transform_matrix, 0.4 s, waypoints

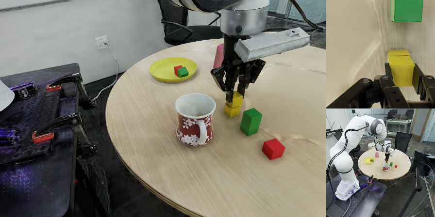R 598 -125 61, 2 -3 -100, -100 0 -2, 30. Camera 306 -496 375, 20 77 -61, 95 -31 -9
matrix: -0.005 -1.000 0.016 0.598 -1.000 0.004 -0.026 -0.125 0.026 -0.016 -1.000 0.061; gripper: 0.030

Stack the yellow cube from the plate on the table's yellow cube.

matrix: 0.000 -1.000 -0.004 0.596 -1.000 0.000 0.002 -0.125 -0.002 0.004 -1.000 0.069; gripper: 0.000
